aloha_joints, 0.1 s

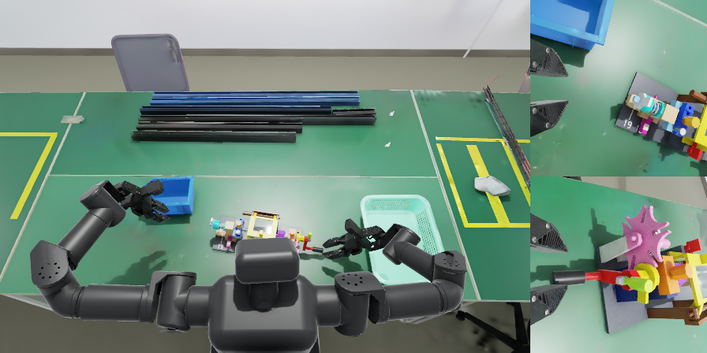R joints -51 -82 92 -99 -46 -7 47, 312 -256 70, 0 75 -66, 96 -18 -21, 39. L joints -5 99 -13 -108 37 21 -63, 389 400 233, 10 -40 -91, -97 -26 1, 29. Camera -161 -12 1384, 54 1 -84, 1 -100 -1
[-0.091, 1.728, -0.232, -1.884, 0.649, 0.359, -1.094, 0.27, -0.890, -1.432, 1.603, -1.732, -0.805, -0.130, 0.829, 0.36]

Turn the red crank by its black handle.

[-0.091, 1.728, -0.232, -1.884, 0.649, 0.359, -1.094, 0.28, -0.912, -1.497, 1.585, -1.732, -0.821, -0.150, 0.897, 0.37]
